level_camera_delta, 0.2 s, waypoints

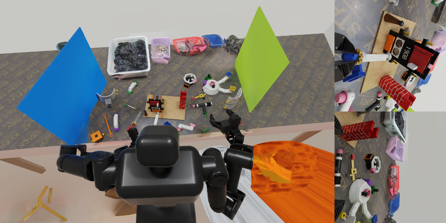R 286 961 544, -28 26 93, 96 -1 29, 94. L -104 1109 489, 40 43 81, 87 -46 -18, 10. Camera 1178, -1 87 49, 100 1 0

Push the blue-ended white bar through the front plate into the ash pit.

L504508502498490496490
